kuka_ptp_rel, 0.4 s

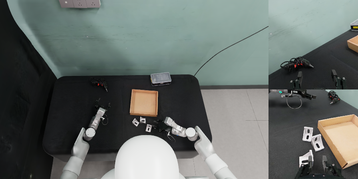R joints 9 53 -32 -94 30 -1 38, 418 -133 70, 42 81 -41, 90 -43 7, 24. L joints -11 34 26 -80 -14 -8 1, 579 224 96, 95 -30 -12, -32 -89 -33, 70. Camera -5 44 1288, 50 -3 -87, -3 -100 2

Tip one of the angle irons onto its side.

R: PTP_REL {A1 2.03, A2 -0.12, A3 -1.22, A4 1.21, A5 0.25, A6 0.68, A7 4.21}
R: GRIP(24.3)
